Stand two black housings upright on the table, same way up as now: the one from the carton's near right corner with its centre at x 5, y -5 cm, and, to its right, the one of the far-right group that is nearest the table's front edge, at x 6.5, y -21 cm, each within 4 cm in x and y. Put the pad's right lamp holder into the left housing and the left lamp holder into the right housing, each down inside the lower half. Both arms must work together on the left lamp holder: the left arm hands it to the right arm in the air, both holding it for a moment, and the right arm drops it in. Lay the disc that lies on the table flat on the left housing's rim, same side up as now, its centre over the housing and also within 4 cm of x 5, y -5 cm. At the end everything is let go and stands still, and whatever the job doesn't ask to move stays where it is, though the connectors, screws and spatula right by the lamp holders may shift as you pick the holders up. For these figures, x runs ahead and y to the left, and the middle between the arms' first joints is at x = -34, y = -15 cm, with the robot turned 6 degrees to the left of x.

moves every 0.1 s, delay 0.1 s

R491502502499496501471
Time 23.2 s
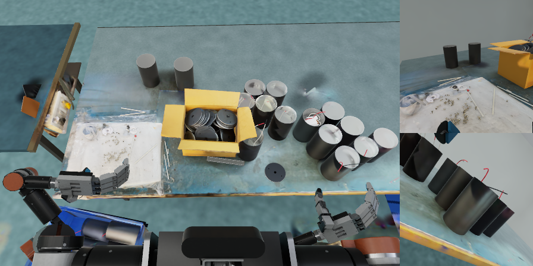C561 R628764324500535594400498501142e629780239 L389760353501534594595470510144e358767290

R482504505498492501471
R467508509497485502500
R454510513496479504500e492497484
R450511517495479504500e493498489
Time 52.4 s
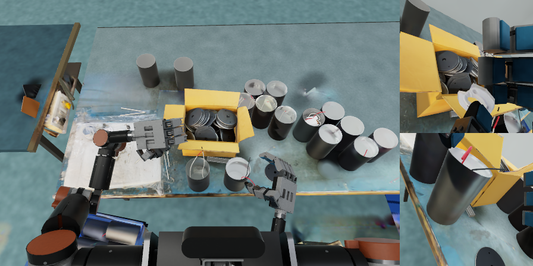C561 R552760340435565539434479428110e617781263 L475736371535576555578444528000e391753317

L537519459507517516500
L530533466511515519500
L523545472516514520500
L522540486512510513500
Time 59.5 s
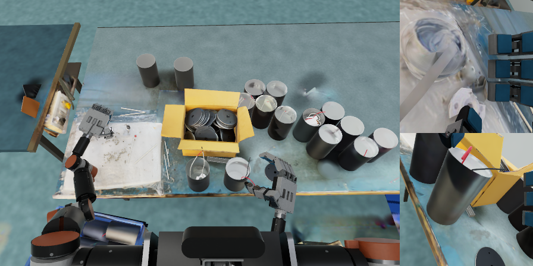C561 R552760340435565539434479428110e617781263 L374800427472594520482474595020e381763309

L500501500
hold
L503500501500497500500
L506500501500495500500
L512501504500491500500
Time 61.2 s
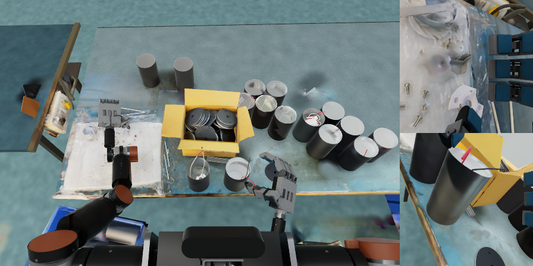C561 R552760340435565539434479428110e617781263 L385799437466594506442474577021e418751318

hold
L500500499499502499531
L500500498499505498531
L498500496499509496513
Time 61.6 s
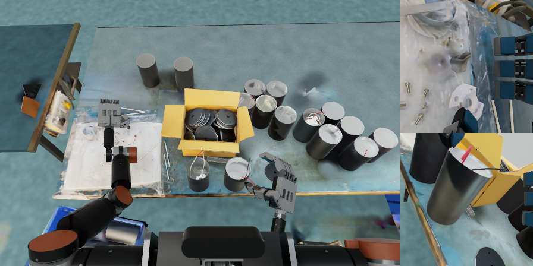C561 R552760340435565539434479428110e617781263 L386798437468595507444475579044e415753317

L498501494497513494500
L497502492496515495500
L497501492497515495500
L496502492497515495500
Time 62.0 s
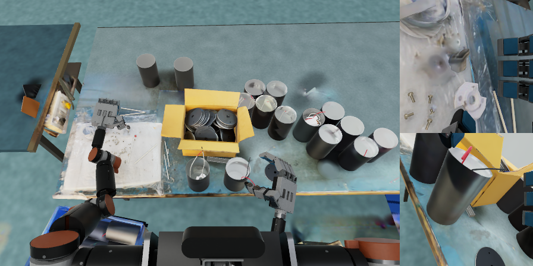C561 R552760340435565539434479428110e617781263 L386798435481598509458484589050e398760313

L497501493496515494500
L497505496491509495500
L498510498486503497500
L499507499489501499500
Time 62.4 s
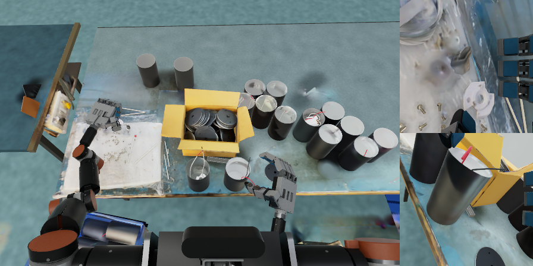C561 R552760340435565539434479428110e617781263 L386801432491600498474499597051e384754317

L498504500493500500500
L499503499496500500500
hold
L500502499
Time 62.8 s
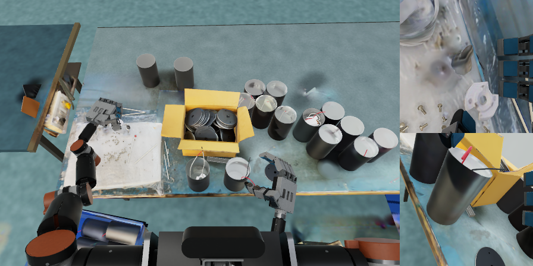C561 R552760340435565539434479428110e617781263 L385801433491599493474504597051e383748321

L500502499
L500502498
L499502498
hold
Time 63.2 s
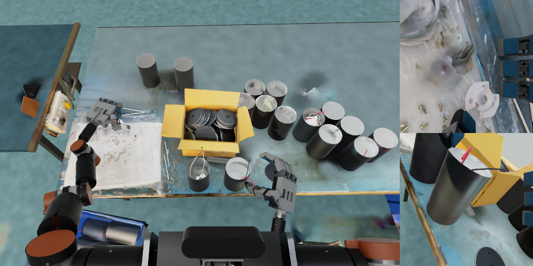C561 R552760340435565539434479428110e617781263 L385801433491599492474505596051e383748321

hold
hold
L500501500
L500502500
L501502500
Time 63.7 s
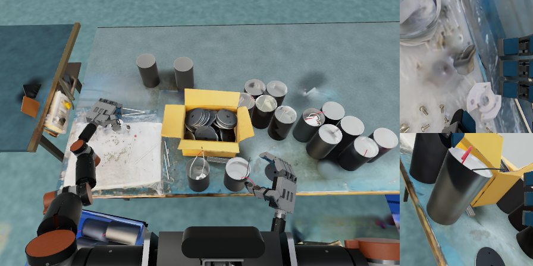C561 R552760340435565539434479428110e617781263 L385802432491599492474505596051e382748321

L500502500
L500502500
L500502500
L500500500
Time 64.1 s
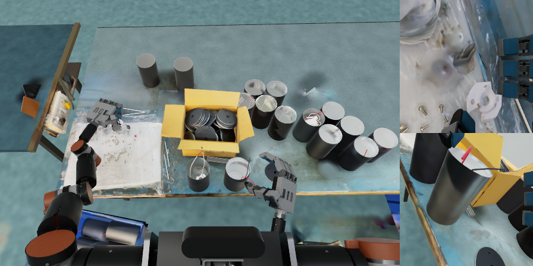C561 R552760340435565539434479428110e617781263 L385803433491599492474505596051e383748321

hold
hold
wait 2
L500502498500500500493
L500503495500500499493
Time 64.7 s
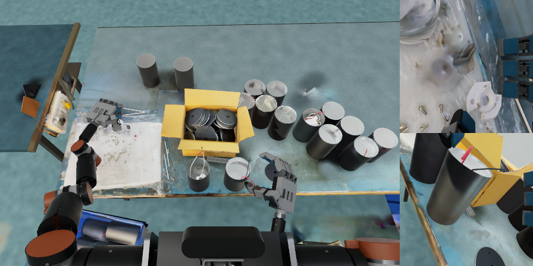C561 R552760340435565539434479428110e617781263 L386803432491599492474505596050e383748321

L500503496500500500485
L500502498500500501486
L500500499506500501500
L500498499511500502500
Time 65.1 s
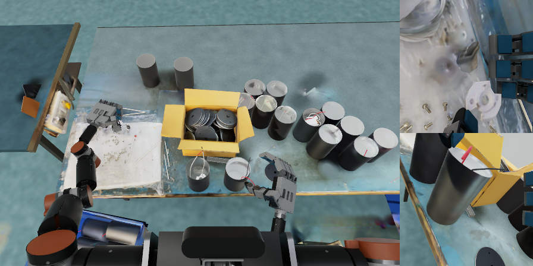C561 R552760340435565539434479428110e617781263 L385803432490599497474500597032e383753318

L501499498511500501500
L500498498512500501500
L501500498507500500500
L501502499
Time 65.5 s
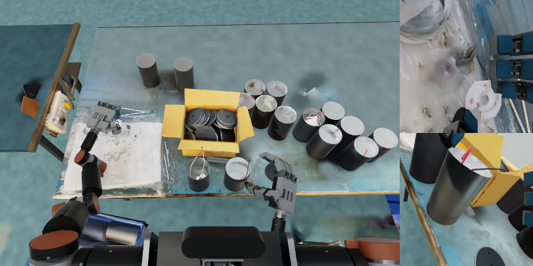C561 R552760340435565539434479428110e617781263 L385801431489599512474485596032e387759314

hold
L500500500
hold
L500500500
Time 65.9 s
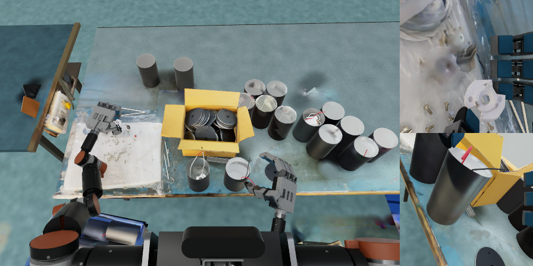C561 R552760340435565539434479428110e617781263 L386801431490599513474485596030e387760313

hold
hold
hold
L500500500501500500469
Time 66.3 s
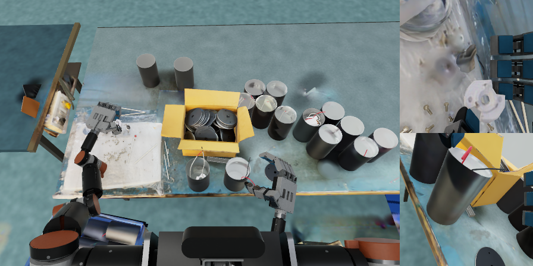C561 R552760340435565539434479428110e617781263 L386801431489599512474485595030e387760313

L500499500501500500469
L500496500502500500500
L499493500504500500500
L500489500
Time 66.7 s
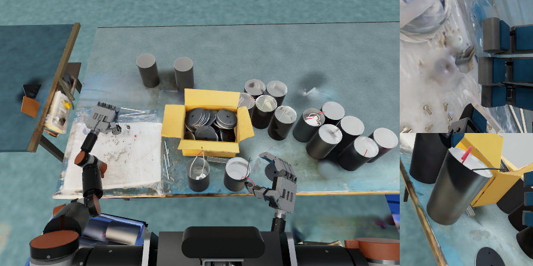C561 R552760340435565539434479428110e617781263 L386800431489598515474482595000e387761312

L500486500
L499483500
L499481500
L499490500
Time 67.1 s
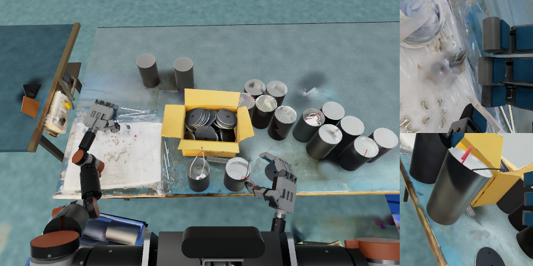C561 R552760340435565539434479428110e617781263 L386793431490598516474482595000e386762310

hold
hold
hold
R500500500500500500460 L508492502502502503500
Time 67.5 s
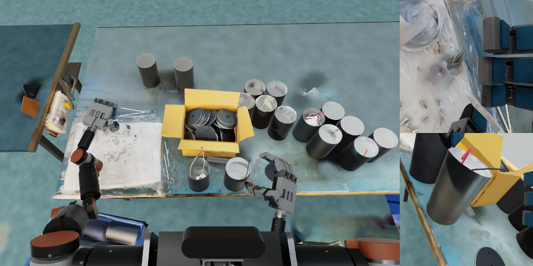C561 R552760340435565539434479428110e617781263 L386792431489598516474481595000e385762310

R500500500500500500460 L516485503504505505500
L528474505508509510500
R500500500500500500496 L538463508511511514500
L543460508512511515500
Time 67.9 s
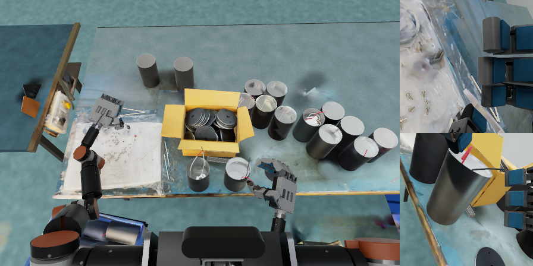C561 R552760340435565539434479428068e617781263 L395782432479594527487470595000e386762310

L544459506513512516500
L544459503513512517500
L544459502513511518500
L545460499514511519500
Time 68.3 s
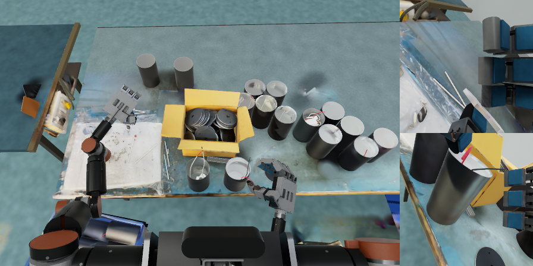C561 R552760340435565539434479428066e617781263 L415764434463579550514452586000e390760312

L545460497515511520500
L546461494516511521500
L546462491518510523500
L545463488519509525500
